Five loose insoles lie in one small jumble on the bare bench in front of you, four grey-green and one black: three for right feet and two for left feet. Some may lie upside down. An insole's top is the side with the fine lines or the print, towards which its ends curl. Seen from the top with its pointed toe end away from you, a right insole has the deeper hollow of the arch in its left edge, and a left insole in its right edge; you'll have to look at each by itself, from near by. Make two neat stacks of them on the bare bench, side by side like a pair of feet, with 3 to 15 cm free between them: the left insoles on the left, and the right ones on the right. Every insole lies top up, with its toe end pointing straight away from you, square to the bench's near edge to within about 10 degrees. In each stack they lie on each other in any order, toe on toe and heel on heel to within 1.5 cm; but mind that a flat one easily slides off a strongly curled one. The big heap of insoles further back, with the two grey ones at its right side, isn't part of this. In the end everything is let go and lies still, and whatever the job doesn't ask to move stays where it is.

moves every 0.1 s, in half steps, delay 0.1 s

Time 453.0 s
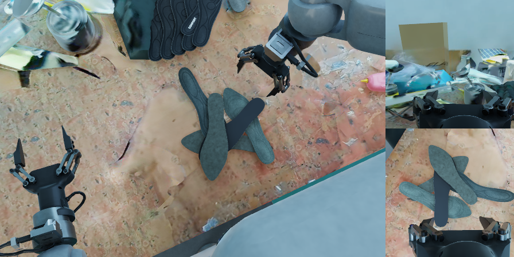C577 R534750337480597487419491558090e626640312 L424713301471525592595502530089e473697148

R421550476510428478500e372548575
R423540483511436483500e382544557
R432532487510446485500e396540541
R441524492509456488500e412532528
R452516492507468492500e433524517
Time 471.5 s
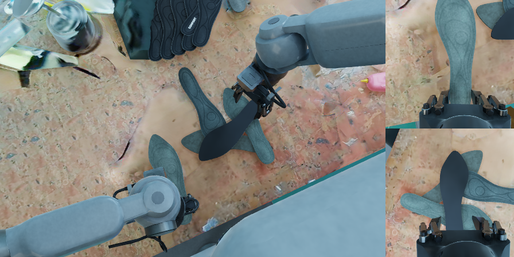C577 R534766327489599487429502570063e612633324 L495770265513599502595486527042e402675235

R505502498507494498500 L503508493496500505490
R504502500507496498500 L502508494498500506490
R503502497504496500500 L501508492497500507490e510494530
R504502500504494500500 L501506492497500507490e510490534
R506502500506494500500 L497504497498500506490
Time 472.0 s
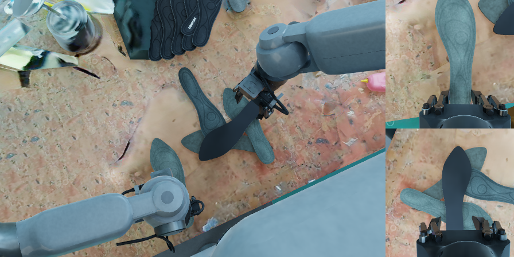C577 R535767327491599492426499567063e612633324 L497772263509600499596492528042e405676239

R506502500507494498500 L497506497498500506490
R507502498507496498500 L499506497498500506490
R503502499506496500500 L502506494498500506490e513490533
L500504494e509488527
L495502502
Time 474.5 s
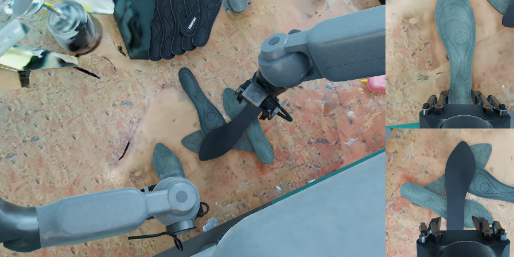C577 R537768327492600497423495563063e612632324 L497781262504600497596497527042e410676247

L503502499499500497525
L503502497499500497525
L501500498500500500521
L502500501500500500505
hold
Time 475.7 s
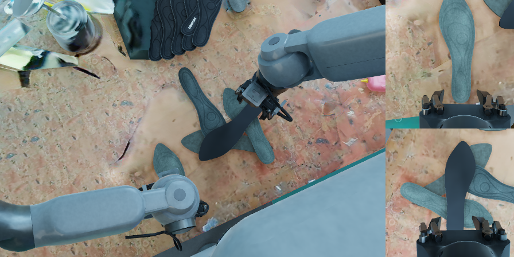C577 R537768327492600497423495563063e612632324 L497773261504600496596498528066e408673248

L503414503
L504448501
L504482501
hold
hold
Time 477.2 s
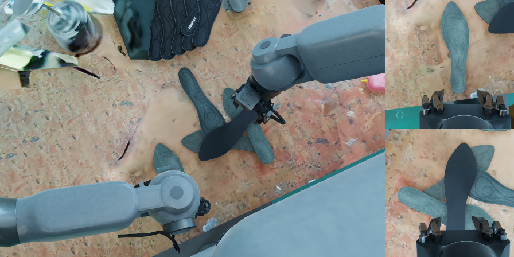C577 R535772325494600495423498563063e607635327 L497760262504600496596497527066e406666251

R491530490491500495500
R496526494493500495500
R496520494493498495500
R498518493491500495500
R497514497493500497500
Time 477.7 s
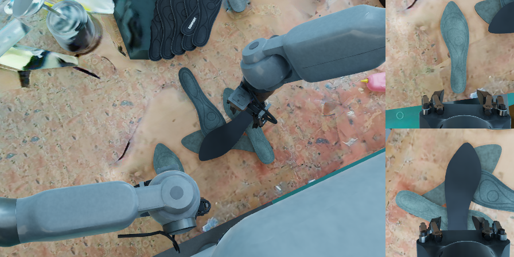C577 R534778323498599489422505563063e602638329 L497760262504600496596497527066e406666251

R499512497
R499506497500500500460
R499502497500500500460
R499502497500500500467
R499502497500500500477
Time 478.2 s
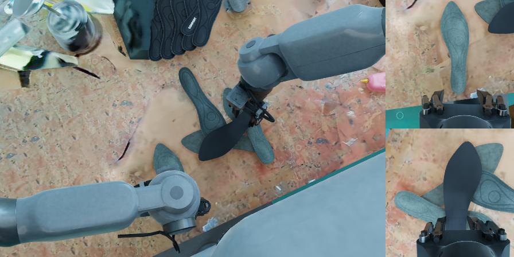C577 R534780323498599487423507563044e600639330 L497760262504600496596497527066e406666251

R499502497500500500477
R499500497498500499477
R499492497
R499484497
R497468501
R497458501
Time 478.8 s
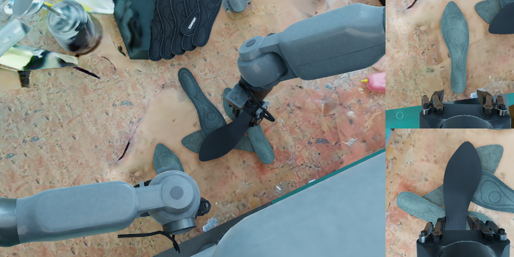C577 R534778323499599487422508563044e600638330 L497760262504600496596497527066e406666251

R497436501
R497418501
R494408504
R493406506
R494442504
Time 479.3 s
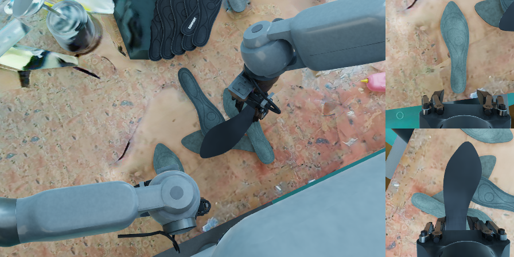C577 R534761322500599486423508563044e606630327 L497760262504600496596497527066e406666251

R494478504
hold
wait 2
R495494490488510504490 L506494507506500490500
R492490482476520506490 L510488512510500478500
R492490486472526506490 L508484512512502475500
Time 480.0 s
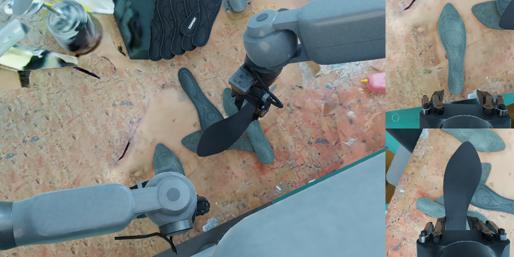C577 R533755321496598481425510566043e609628326 L498760263510600499596491527066e404666248

R492490486472526506490 L509482514512502475500
R492490486472526506490 L510482512511502476500
R493492484473526504490 L508484514511500476500
R493492484473526504490 L509484514514500475500
R493492484472526506490 L508486514514502475500
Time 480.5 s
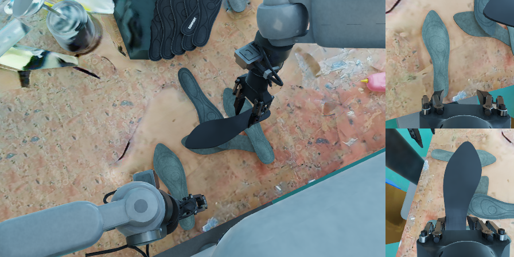C577 R530752316484590458441525576043e613631324 L501755266532594510591466524066e394661233

R493492484472526506490 L512486509509502476500
R496492483472526506490 L509486510509500476500
R494492483472526506490 L508488514512500475500
R494492483470526506490 L506490513511502476500
R494492483470526506490 L504490512511502476500
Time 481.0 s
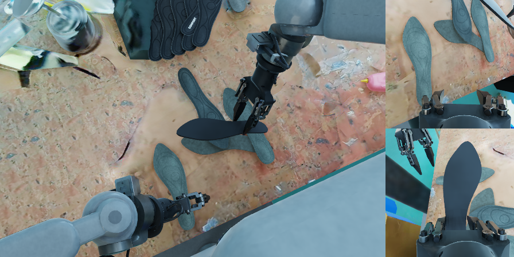C577 R527748310468575442457542579043e616635321 L505751269554582519581443517066e389658220

R494492483473526504490 L506488513511500476500e495502453
R496494481473524504490 L505492510511500476500e497506458
R495492481470524506490 L507488516512500475500
R496494483470526506490 L504490517511500476500
R496494481472526506490 L504492517511500476500
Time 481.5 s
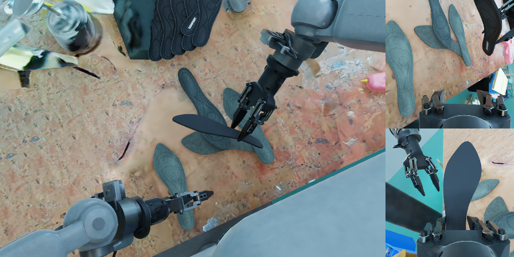C577 R524745305450556434471561574043e619640319 L507747272571565527565425508066e388658210

R497494480473526504490 L505492515511500476500
R495492479471526504490 L502492516511500476500
R495492481470524506490 L504490517511500476500
R496494481472524506490 L504492517512500479500
R501500487482514502490 L502498511507500488500
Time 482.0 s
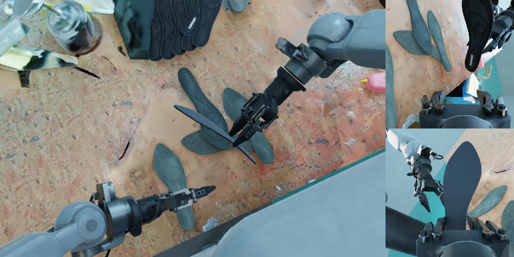C577 R522741300433536435482577561043e622644316 L510743275584544532547412499066e389660208

R501500485484512502490 L503498510505500487500
R494494487481518504490 L506490513508500484500e510522497
R499498485481516504490 L502496511508500486500e510522497
R499498485484514502490 L502496511508500486500
R498498489484514502490 L504496512508500486500
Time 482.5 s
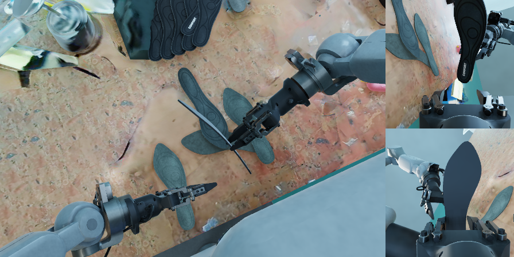C577 R520740297423524440487586550043e624647314 L511740277589530534534406492066e390665209

R498498489484514502490 L503496510507500488500
R499498487486510503490 L503498510505500491500
R501498487487510501490 L503498510505500491500
R500498489489510502490 L503496508504502491500
R500498489489508502490 L502498507504500491500
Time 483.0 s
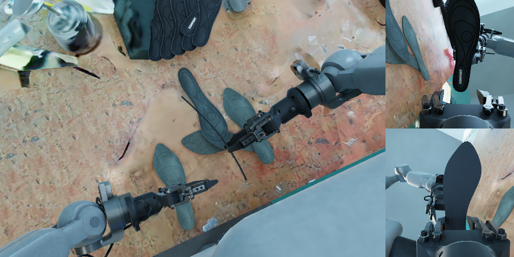C577 R519738295417515447490591541043e625650312 L512739279592518535524404487066e392668210

R500498489489508502490 L501496509505500491500
R498500489490508503490 L502498507505500493500
R500500489491508501490 L501498509505500493500
R500498489491506501490 L502496507503500493500
R500498489491508501490 L502498507503500493500
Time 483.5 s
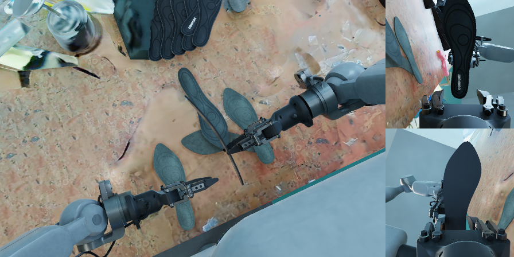C577 R518737294413509452491594533043e625651311 L513737280593510535517403483066e394671212

R500498489489508502490 L503496508505500491500
R500500489489508502490 L503498508505500491500
R500500489490508503490 L502498507503500493500
R498500489491508501490 L501498509503500493500
R499500491494504500490 L502498507
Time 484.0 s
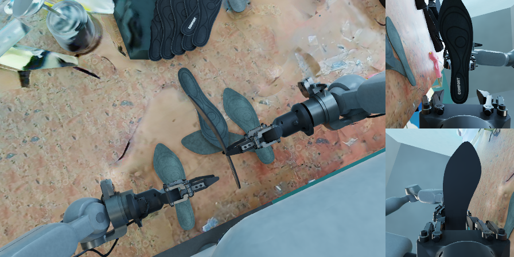C577 R518736292409503458491596526043e626652310 L514736281594502534509402480066e396674214

R502502494 L500500506
L499500504
L499500504
hold
hold
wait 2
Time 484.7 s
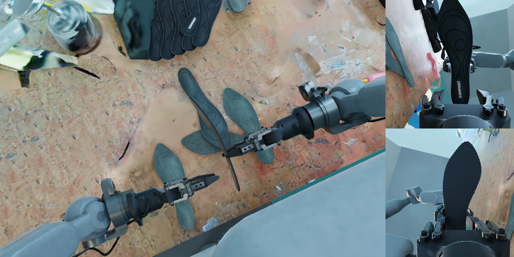C577 R518736291409503459492597524043e626653310 L514736281594501534508402479066e396675215

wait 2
L511500504
L522500509
L529500509
L529502509
L519502505
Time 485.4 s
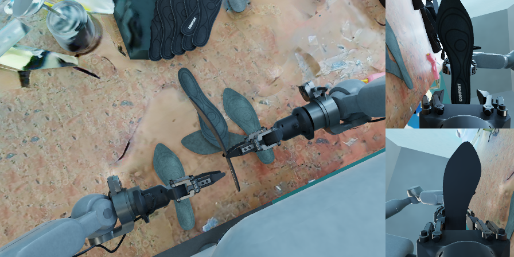C577 R518736291409503459492597524043e626653310 L518736283594500535508402479066e398677217

L519502507
L522502510501500498500
L521500508
L513502505
L511504504498498499500
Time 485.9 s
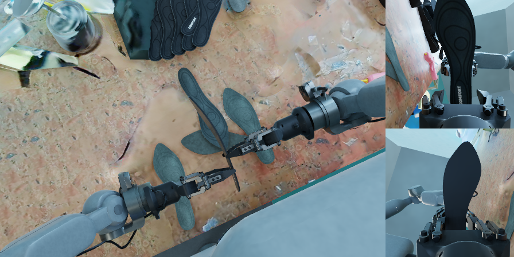C577 R518736291409503459492597524043e626653310 L523736285594499534507402479066e400680219

L509500504498500499460
L504502500500500500460
L499502502500500500465e501504492
L497502501500500500479
L497502501500500500479
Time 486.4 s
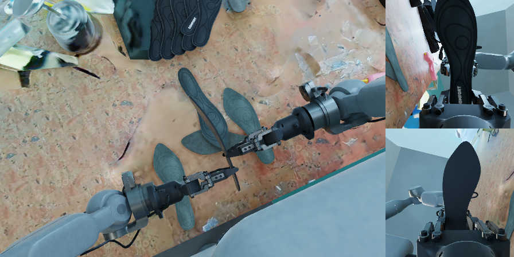C577 R518736291409503459492597524043e626653310 L525737285594498534506402479042e401681219

L498502499500500500479
R498498499499500502523
R498498499499500502523
R498500499500500500519
R499502502501500498505
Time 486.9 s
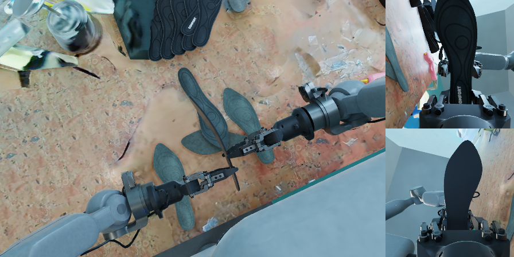C577 R518736291409502459491597524062e626653310 L525737285594498534506402479042e401681219

hold
hold
hold
R510500508 L489500496
R521500512 L478500491
R519502512 L483500494
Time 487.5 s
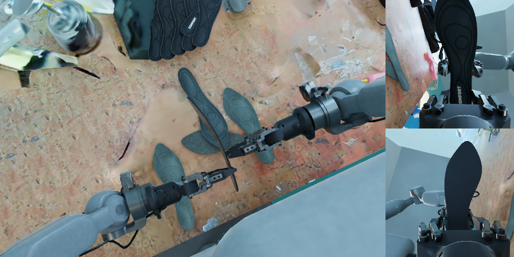C577 R519736291409502458492597524064e627652309 L523737285594498535506402480042e401680218

R518510509502502488500 L486504492496500511490
R521512508504502478500 L482510491490500522490
R522508510507502475500 L478504490490500522490
R521508512507502475500 L485502488488502521490
R521508512507502475500 L484508485487502523490
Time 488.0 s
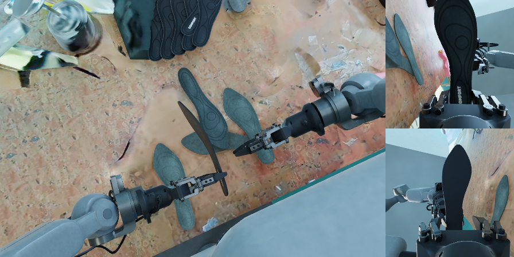C577 R524739293410518459507596527064e632646306 L518740283593515534520403487042e396674214

R519508512507502477500 L485506488490500520490
R517510511507504477500 L485508488490500520490e486480480
R517512511507502475500 L486512486487502523490
R516510508507502475500 L487508491490500522490
R515508512507502475500 L488508491490500522490
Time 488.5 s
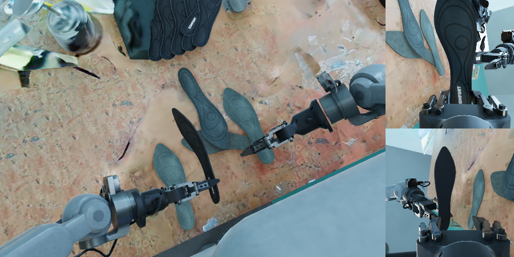C577 R529744294417540462529590532064e639638299 L513745279587538531541409498042e392668210

R515510510507502475500 L487512489488502521490
R513508511508502479500 L489508489490502520490
R512510509507502477500 L487512489490500522490
R513514509506502474500 L489514485487500523490
R510510508507502477500 L490512488488502521490
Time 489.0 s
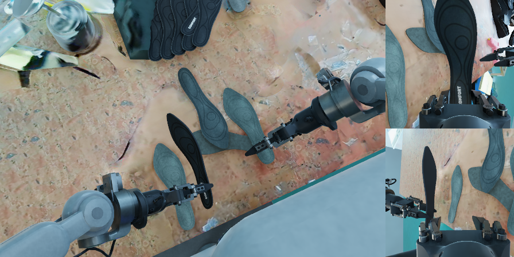C577 R534748296429561465550579536064e643634293 L509750276577559526559419508042e390664211

R510512506507502477500 L492512488490502522490
R511514504507502475500 L490516488489502524490e504506512
R510512506507500477500 L492514488490502520490e505508515
R509512504506500479500 L493512491490500520490
R510516506507500475500 L492516488487500523490
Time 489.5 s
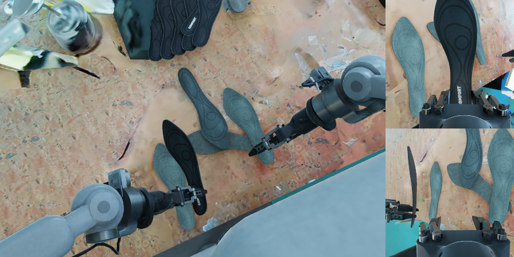C577 R539753297444578470567563539064e644634291 L505756273563576518574435516042e391664214

R508514501505500476500 L494514489488502521490
R504512501504500478500 L491516490490502522490
R507516503506500474500 L489518489489502524490
R506516502507500477500 L494516489490502522490
R502514501506500479500 L492516493490500520490
